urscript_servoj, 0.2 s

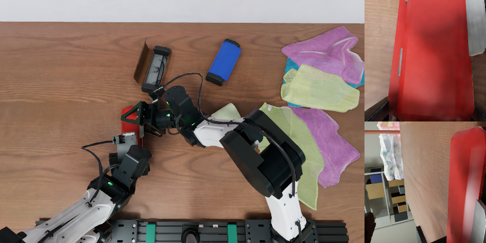R joints 41 127 64 36 -44 70, 317 175 78, 4 94 -34, 0 -34 -94, 91. L joints -33 69 12 0 -23 -32, 231 183 25, 63 7 -77, 10 -99 -1, 64. Camera 60 33 796, 34 -1 -94, 0 -100 1
servoj([0.7232, 2.2139, 1.1182, 0.6216, -0.7608, 1.2233]) # right
rq_move(0) # right
servoj([-0.5749, 1.2043, 0.2034, -0.0015, -0.4033, -0.5515]) # left
rq_move(76) # left

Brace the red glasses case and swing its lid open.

servoj([0.7215, 2.2140, 1.1031, 0.6752, -0.8089, 1.2512]) # right
servoj([-0.4275, 1.0620, 0.1239, 0.0060, -0.2405, -0.3108]) # left
rq_move(106) # left
